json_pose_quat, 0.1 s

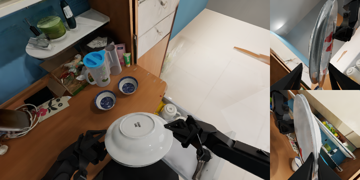R 314 -75 222, 6 94 33, 55 -31 78, 7. L 284 125 213, 40 -84 35, -44 -52 -74, 49. Base. Camera 218 26 646, 50 2 -86, 1 -100 -2
{"right": {"position": [0.314, -0.075, 0.222], "rotation": [0.218, -0.188, -0.547, -0.786], "gripper": 0.007}, "left": {"position": [0.284, 0.125, 0.213], "rotation": [0.089, 0.300, -0.483, 0.818], "gripper": 0.049}, "base": [0.000, 0.000, 0.000]}

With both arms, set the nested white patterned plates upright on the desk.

{"right": {"rotation": [0.218, -0.189, -0.548, -0.785], "gripper": 0.000}, "left": {"position": [0.286, 0.120, 0.215], "gripper": 0.050}, "base": [0.000, 0.000, -0.001]}
